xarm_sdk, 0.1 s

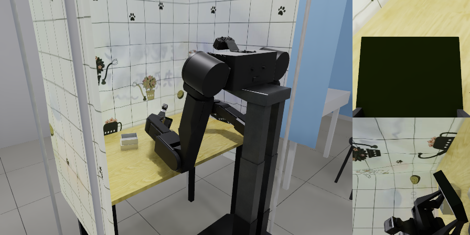R 459 -139 162, 62 78 1, 0 1 -100, 99. L 485 28 79, 58 -65 -49, -80 -54 -24, 69. Camera -562 792 598, 72 -60 -34, -64 -77 0
right.set_servo_cartesian([459.0, -139.1, 161.5, -89.6, 0.2, -38.5])
right.set_gripper_position(841)
left.set_servo_cartesian([485.3, 27.7, 79.5, -154.4, -57.0, -77.8])
left.set_gripper_position(587)

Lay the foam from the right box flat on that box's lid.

right.set_servo_cartesian([459.0, -139.2, 161.5, -89.7, 0.1, -38.5])
right.set_gripper_position(850)
left.set_servo_cartesian([489.6, 25.9, 80.7, -164.5, -51.1, -68.3])
left.set_gripper_position(559)
